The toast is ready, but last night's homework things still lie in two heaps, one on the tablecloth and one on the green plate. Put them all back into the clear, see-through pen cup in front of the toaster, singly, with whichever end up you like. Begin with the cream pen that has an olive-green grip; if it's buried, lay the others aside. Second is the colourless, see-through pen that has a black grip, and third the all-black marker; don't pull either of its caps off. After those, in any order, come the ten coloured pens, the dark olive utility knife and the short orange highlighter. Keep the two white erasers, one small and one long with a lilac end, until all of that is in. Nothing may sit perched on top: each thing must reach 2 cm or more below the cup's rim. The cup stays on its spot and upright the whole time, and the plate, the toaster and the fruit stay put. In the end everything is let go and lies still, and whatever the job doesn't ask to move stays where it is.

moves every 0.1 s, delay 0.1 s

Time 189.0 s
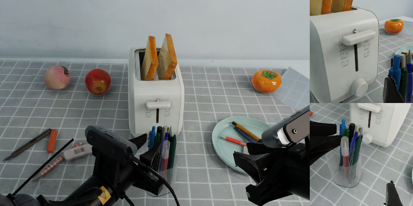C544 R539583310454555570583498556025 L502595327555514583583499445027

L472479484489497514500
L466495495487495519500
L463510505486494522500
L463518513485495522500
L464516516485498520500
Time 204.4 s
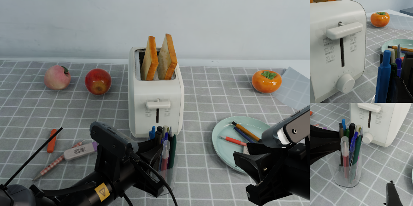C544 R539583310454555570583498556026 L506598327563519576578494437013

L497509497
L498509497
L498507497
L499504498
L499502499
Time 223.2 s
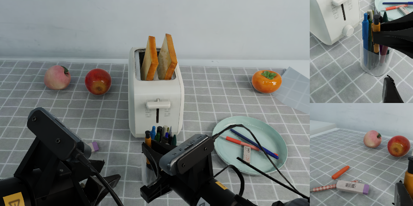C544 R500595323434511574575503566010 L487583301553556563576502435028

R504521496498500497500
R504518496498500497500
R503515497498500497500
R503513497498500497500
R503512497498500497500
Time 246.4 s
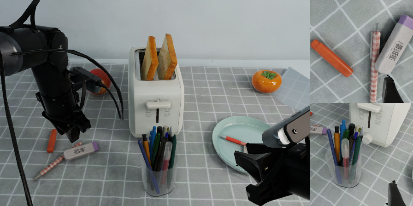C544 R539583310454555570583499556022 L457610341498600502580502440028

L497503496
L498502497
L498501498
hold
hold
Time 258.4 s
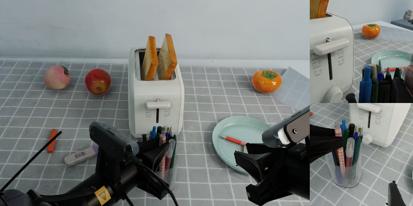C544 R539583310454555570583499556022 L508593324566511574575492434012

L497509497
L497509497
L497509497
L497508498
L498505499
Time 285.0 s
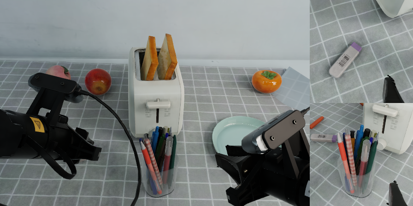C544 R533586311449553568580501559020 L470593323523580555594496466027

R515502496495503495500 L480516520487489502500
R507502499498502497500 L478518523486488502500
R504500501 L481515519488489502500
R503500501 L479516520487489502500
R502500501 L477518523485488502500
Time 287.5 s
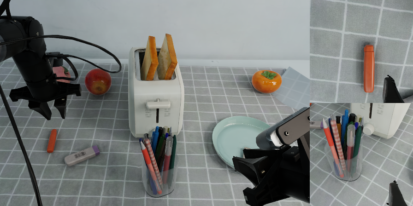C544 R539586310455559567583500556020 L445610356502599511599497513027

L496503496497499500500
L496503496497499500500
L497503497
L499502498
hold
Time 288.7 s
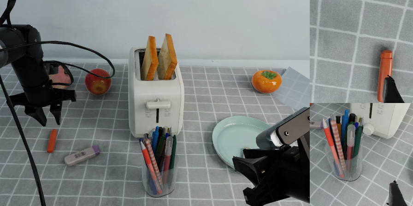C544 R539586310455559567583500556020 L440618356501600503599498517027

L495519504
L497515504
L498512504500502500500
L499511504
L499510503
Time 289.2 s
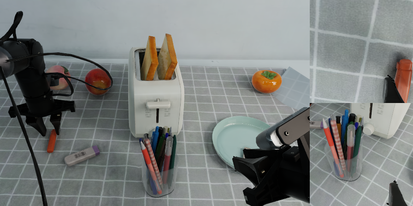C544 R539586310455559567583500556020 L438625356501600498599500516027

L500510504
L500510503
L500512502500501500500
L500510501
L501507501
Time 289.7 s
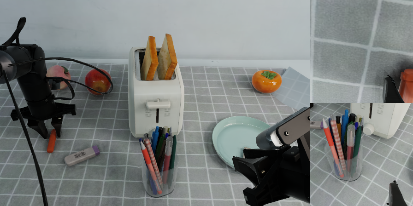C544 R539586310455559567583500556020 L438629356501600498599500516027

L501503501
L500503501
L500503501
L501503501
L500503501
L500503501
L501502500
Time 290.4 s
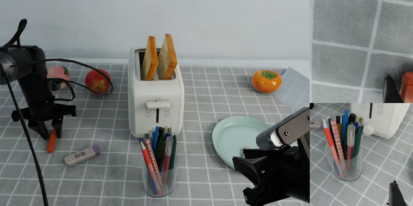C544 R539586310455559567583500556020 L438629357501600498599500515027

L500502499
L500502499
L501502499
L501502499
L500502499
L500502499
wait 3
L500501499500500500495
L500501499500500500495
L500502499499500500494
L500501499499500500494
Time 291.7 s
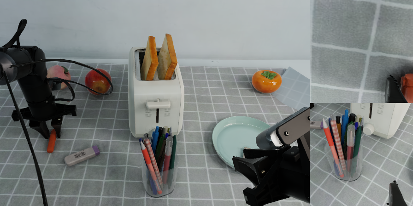C544 R539586310455559567583500556020 L438629357501600499599499515022

L500501499499500500494
L500501499499500501494
L500501499499500501494
L499501498499500501495
L499501498499500500495
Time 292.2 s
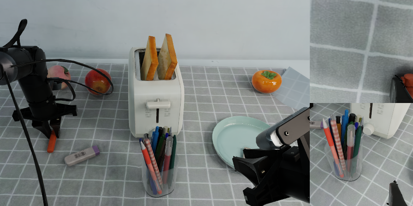C544 R539586310455559567583500556020 L439629357501600500599499515014

L499501499499500500495
L499501499499500500507
L499488499500500500500
L499476500502500500500
L506460497506502501500
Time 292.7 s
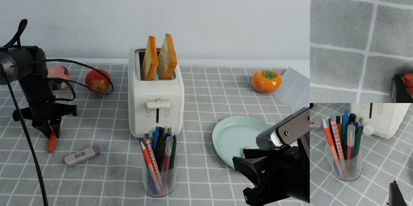C544 R539586310455559567583500556020 L439629357501600499599499515014

L512445495511504501500
L523440492518508501500
L535444490522511500500
L541451490525513500500
L542454490526514499500
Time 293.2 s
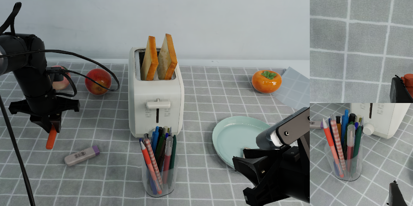C544 R539586310455559567583500556020 L445616351500600510600500507014

L541453490526514499500
L541452490526514498500
L542452490526513498500
L542452489527513497500
L543452488527513495500
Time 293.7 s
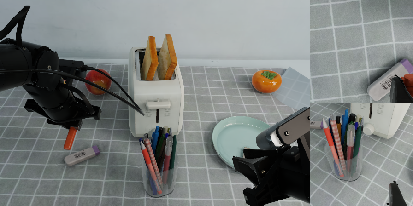C544 R539586310455559567583500556020 L461604344504593536599501486014

L543452487526513494500
L543452487526513493500
L543452487526512493500
L542454487524513490500
L541456488521515487500
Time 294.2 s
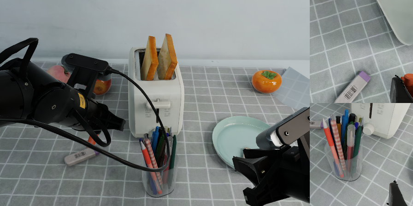C544 R539586310455559567583500556020 L478593337516579559595505469014

L539459488519517486500
L539460487519517485500
L541461486520517485500
L542460486521516485500
L544463487523514486500
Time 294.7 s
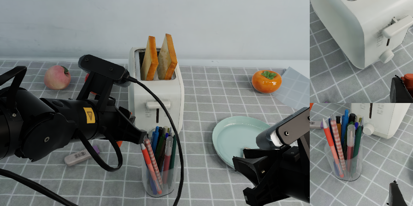C544 R539586310455559567583500556020 L493586332540563567586501449014

L542465489523511486500
L530469493518507488500
L525475496517501490500
L522479497515498491500
L521481497516496493500
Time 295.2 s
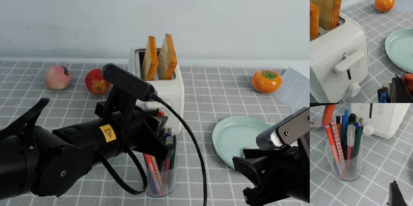C544 R539586310455559567583500556020 L507581328555542572578503438014

L516481499514495493500
L512480499512496494500
L509480500510497494500
L508481499509497494500
L508482499508497494500
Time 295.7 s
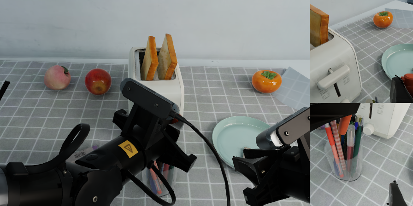C544 R539586310455559567583500556020 L514581327554531578580508441014

L507482499508497494500
L507482499508498494500
L505481500507498494500
L502481500506498495500
L500482501504499495500
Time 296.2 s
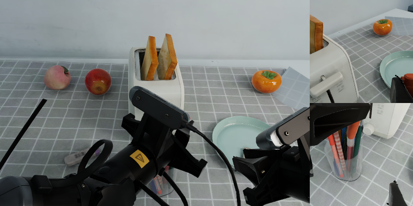C544 R539586310455559567583500556020 L518581326554525580581510443014

L499482501504499495500
L498482501503499496500
L498482501503499496500
L499484501503499496500
L499486501503499496500
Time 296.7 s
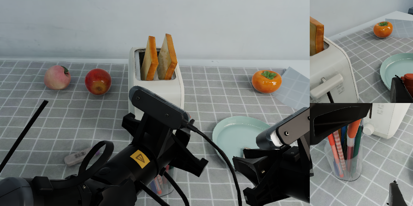C544 R539586310455559567583500556020 L518580326554523581582510443014

L499490501502499497500
L500494500
L501497500
L501498499
hold
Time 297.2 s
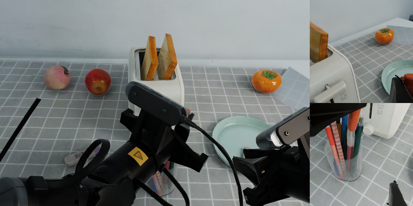C544 R539586310455559567583500556020 L517577326554520582582509444014

hold
hold
hold
L499509499501496501500
L496518497501492501500
L495526497501491502500
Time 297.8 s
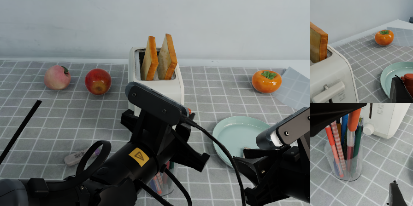C544 R539586310455559567583500556020 L518576326552519583584507446014

L492532497501492504500
L492534497501494504500
L492532497501494504500
L493532497500494503500
L493531497500494503500
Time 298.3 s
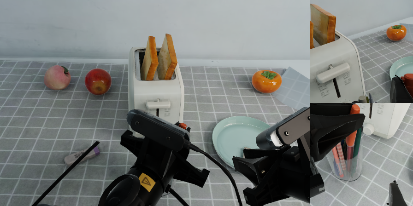C544 R539586310455559567583500556020 L516585325544517588589510455014

L493530497499496503500
L494528496499497503500
L495522497499498502500
L496520497
L496519497
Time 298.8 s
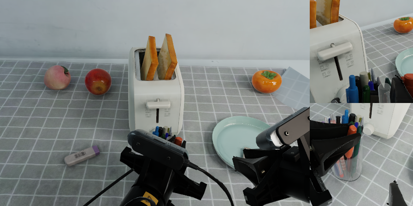C544 R539586310455559567583500556020 L515593324539517591591510459014

L496520497
L496516497499500503500
L497516497499501503500
L498516497500501503500
L497517497500501503500
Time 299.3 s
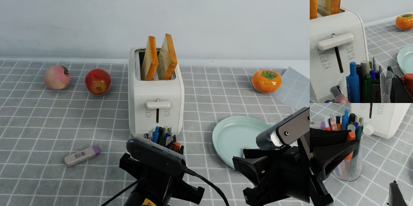C544 R539586310455559567583500556020 L514596324538517591591510460014

L498517496500501503500
L498514496499501503500
L498511497499501503500
L498509497499501503500
L498509497499501503500
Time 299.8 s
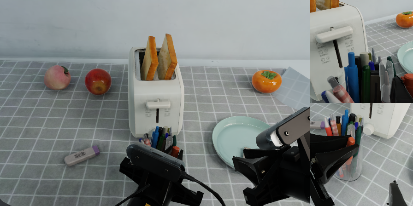C544 R539586310455559567583500556020 L514599323538517591591510461014

L498509498499501503500
L498509498499501503500
L498508498
L499505499
L499503500
L500501500
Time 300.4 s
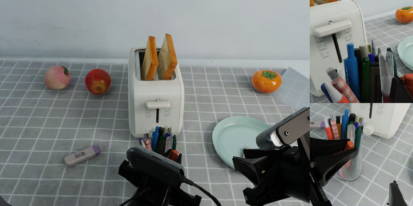C544 R539586310455559567583500556020 L514601323538519591591512460014

hold
L500500500500500500515
L499500500500500500515
L500500500500500500508
hold
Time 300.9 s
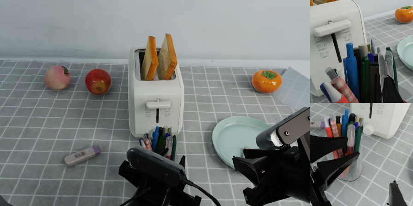C544 R539586310455559567583500556020 L514601323538519591591512459028

hold
hold
hold
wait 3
R504504505496503499510 L497490493499500502500
R508507510492506498510 L495480486497500503500
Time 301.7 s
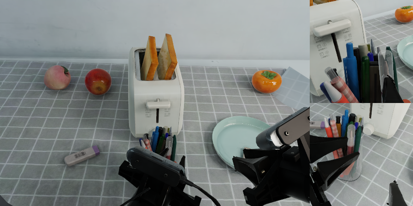C544 R539586310455559567583500556022 L514601322538519590591512459028

R513512515487510498506 L491472478495502505500
R515517516484511497500 L487470474492504507500
R512516512486509498500 L488479478492505506500
R512517513485510498500 L486488481491511505500
R514518515483512497500 L485494482489516503500
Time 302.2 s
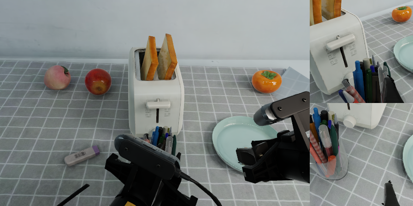C544 R544589316465570562589505545029 L510589315540526588589514456028

R517520518480514497500 L478495481487519503500
R518521518479515498500 L474494479486521502500
R517520516481513498500 L469494476485516504500
R515519513483512499500 L466495474484511506500
R512516511485511499500 L467496476486507507500
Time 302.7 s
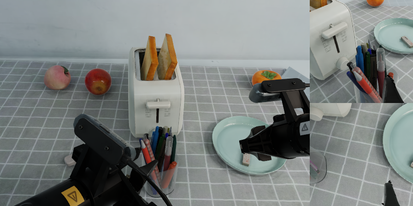C544 R550595325478584550596510526029 L499585308557541571576505436028

R513517512484512499500 L467497477487502507500
R515518514482514499500 L467495479489499507500
R518520516480515498500 L478496486493498505500
R519521516479515498500 L489496493497498503500
R519521516479515498500 L496496499
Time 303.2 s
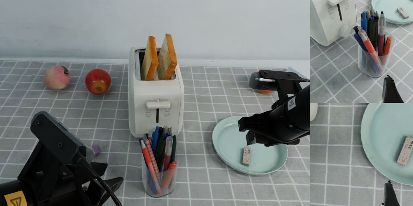C544 R556600332488593533599511505029 L487584300555556562575501434028

R518520515480515498500 L499494500
R512515508485511499500 L500494500
R511514506487509499500 L501494499
R510513506488508499500 L501495499
R510513506488508499500 L501497499
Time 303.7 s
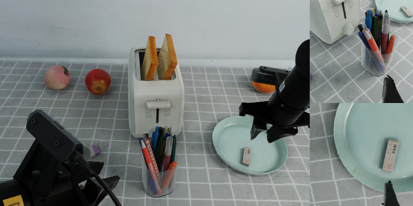C544 R561606339494599516599509486029 L486584300553556563576501435028

R509512504489507499500
R507510502490506499500
R506509501491505499500
R506508501492505499500
R506508500492505499500
